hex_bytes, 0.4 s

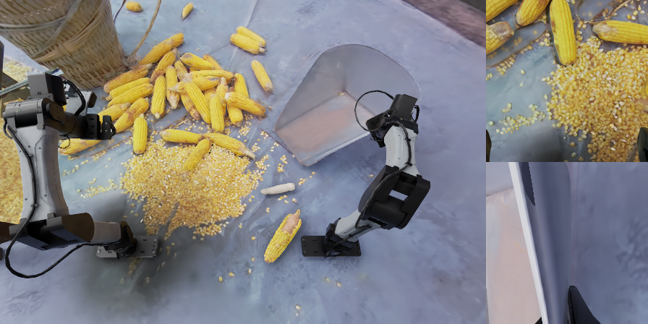R 491 783 543, 23 81 54, 46 39 -79, 4. L -425 650 443, 0 89 46, 100 0 0, 98. Camera 972, 1 89 46, 100 -1 0

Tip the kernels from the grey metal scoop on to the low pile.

882852A0B8447807EEFFF800800800800800800000
